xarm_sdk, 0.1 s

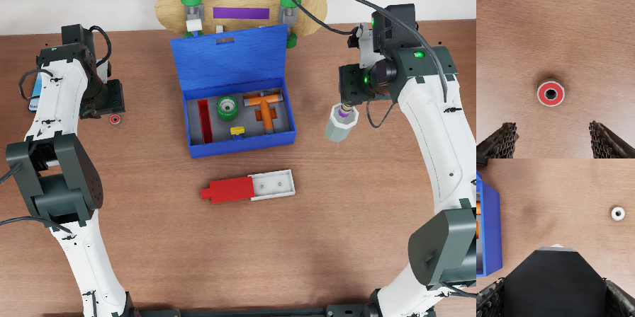R 440 -224 206, 44 3 -90, 6 -100 0, 56. L 482 321 66, 13 2 -99, 15 -99 0, 51. Camera 23 20 891, 37 0 -93, -3 -100 -1
right.set_servo_cartesian([439.9, -223.9, 205.5, -179.7, -26.3, 3.1])
right.set_gripper_position(524)
left.set_servo_cartesian([482.3, 320.5, 65.5, 179.9, -7.7, 8.5])
left.set_gripper_position(476)

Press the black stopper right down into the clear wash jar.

right.set_servo_cartesian([431.7, -225.7, 184.2, -179.3, -26.6, 2.9])
right.set_gripper_position(148)
left.set_servo_cartesian([482.3, 320.5, 65.6, 179.9, -7.7, 8.5])
left.set_gripper_position(477)
